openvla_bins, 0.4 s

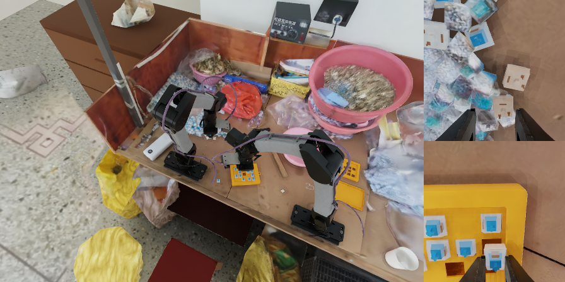R 134 117 983, -5 49 87, -8 -87 49, 12. L -8 -37 1085, 0 52 85, 4 85 -52, 25. Camera 928, 0 -54 -84

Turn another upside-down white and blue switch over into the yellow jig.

128 127 128 128 128 127 21 128 128 128 128 128 128 67
